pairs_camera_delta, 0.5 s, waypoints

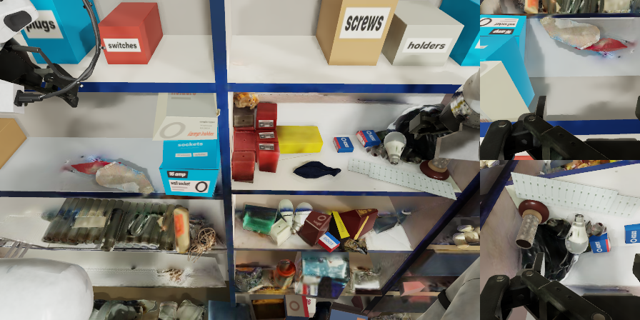R 465 -52 672, 24 27 93, -96 -11 27, 88. L -357 -108 544, 0 31 95, -100 -3 0, 88. Camera 1035, 0 -72 -69

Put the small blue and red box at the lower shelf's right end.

R: position x=-126 y=+65 z=+149 rotation rx=+13.5 ry=-4.1 rz=-0.4
